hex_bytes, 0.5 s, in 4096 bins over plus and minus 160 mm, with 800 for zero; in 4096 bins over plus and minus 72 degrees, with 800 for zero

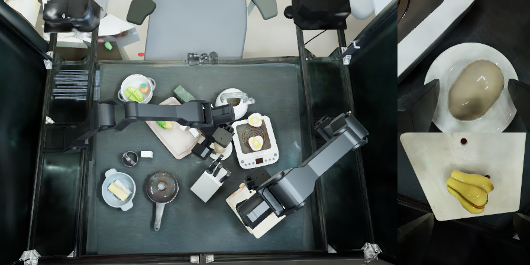R 202 799 -49, 10 96 -25, 90 2 44, 73. L 78 968 158, 39 85 -37, -60 -7 -80, 63. Camera 1000, 0 98 21, 100 0 0

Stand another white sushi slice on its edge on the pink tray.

80080080080080080023185D80776C8008008004C5
